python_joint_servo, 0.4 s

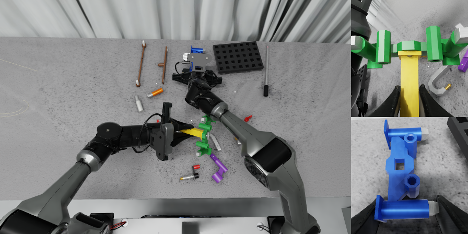R joints 35 131 -108 -47 42 67, 528 -21 18, 76 -6 -65, -7 -100 1, 54. L joints -20 85 -45 90 -53 -22, 267 15 115, 18 -94 -30, -77 5 -63, 18. Camera 61 52 740, 37 0 -93, 2 -100 0
right.servo_j([0.611, 2.287, -1.891, -0.820, 0.729, 1.167])
right.gripper.move(0.054)
left.servo_j([-0.354, 1.477, -0.787, 1.579, -0.926, -0.378])
left.gripper.move(0.018)

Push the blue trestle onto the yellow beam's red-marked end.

right.servo_j([0.635, 2.174, -1.923, -0.739, 0.803, 0.902])
right.gripper.move(0.013)
left.servo_j([-0.353, 1.476, -0.789, 1.581, -0.908, -0.389])
left.gripper.move(0.000)
